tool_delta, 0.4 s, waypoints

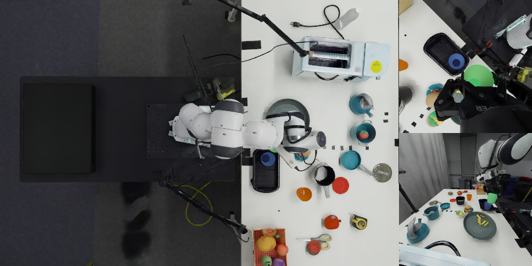R 421 1790 -40, -38 92 -10, -66 -20 72, 77. Camera 1992, 2 100 1, 100 -2 0

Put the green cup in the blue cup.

R549458490509542520460
